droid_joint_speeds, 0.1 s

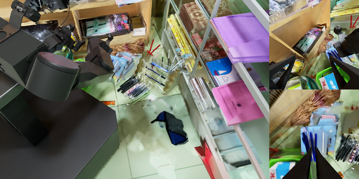R joints -43 -12 68 -40 -56 -42 42, 514 93 146, 39 7 -92, 10 -99 -3, 11. L joints -5 -12 -5 105 -6 -2 -33, 435 230 291, 92 1 -39, -12 -94 -30, 99. Camera -190 -631 1181, 47 34 -81, 59 -81 0

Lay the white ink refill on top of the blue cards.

done
